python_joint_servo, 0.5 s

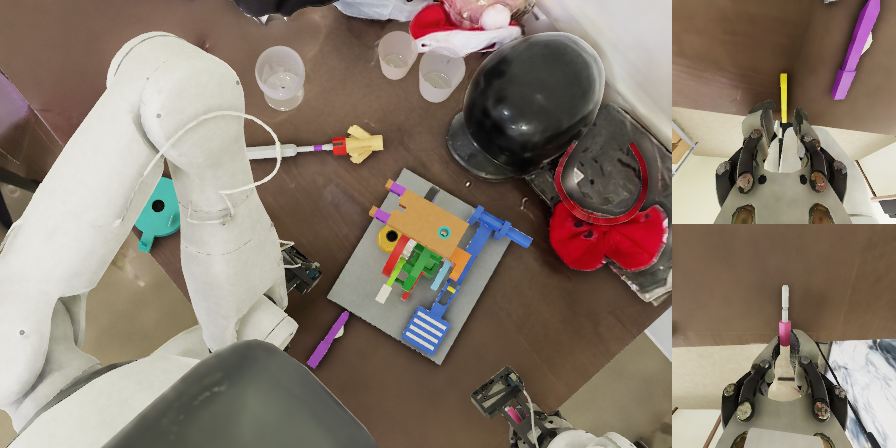R joints 21 -27 -48 -109 -30 -26 36, 330 -259 46, 3 26 -96, 99 -15 -1, 12. L joints -20 -79 52 -130 -110 32 32, 164 109 49, 0 0 -100, 9 -100 0, 23. Camera 203 -3 1264, 13 12 -98, 69 -72 0
right.servo_j([0.359, -0.469, -0.840, -1.903, -0.519, -0.461, 0.620])
right.gripper.move(0.012)
left.servo_j([-0.347, -1.373, 0.913, -2.271, -1.920, 0.552, 0.558])
left.gripper.move(0.023)

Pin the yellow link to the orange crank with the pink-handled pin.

right.gripper.move(0.000)
left.servo_j([-0.254, -1.412, 0.953, -2.189, -1.870, 0.520, 0.562])
left.gripper.move(0.021)
